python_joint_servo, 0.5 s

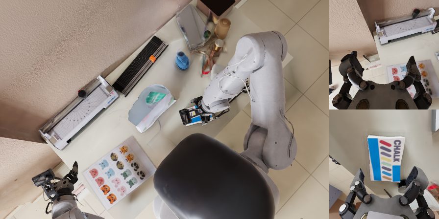R joints 41 -59 -92 -127 -1 10 6, 241 -268 28, 8 16 -98, 90 -44 0, 120. L joints 83 -85 -116 -117 62 -33 -69, 460 338 186, 79 -22 -58, -27 -96 1, 121. Camera 187 18 1236, 15 -14 -98, -70 -72 0
right.servo_j([0.708, -1.029, -1.611, -2.214, -0.018, 0.177, 0.096])
right.gripper.move(0.120)
left.servo_j([1.448, -1.485, -2.023, -2.044, 1.075, -0.579, -1.207])
left.gripper.move(0.121)

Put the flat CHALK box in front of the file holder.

right.servo_j([0.643, -1.031, -1.581, -2.177, -0.018, 0.194, 0.091])
right.gripper.move(0.116)
